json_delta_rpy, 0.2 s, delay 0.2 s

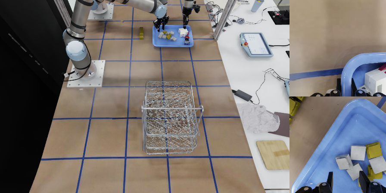R 557 11 86, 4 -7 -100, 83 56 -1, 45. L 775 122 20, -1 -26 -96, -2 -96 26, 16. Camera 430 -1127 988, 0 49 -87, 100 0 -1

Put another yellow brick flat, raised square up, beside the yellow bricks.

{"right": {"position": {"x": 0.0, "y": -0.2, "z": 0.0}, "rotation": {"roll": 0.2, "pitch": 0.0, "yaw": -0.1}, "grip": 0.52}, "left": {"grip": 0.00}}
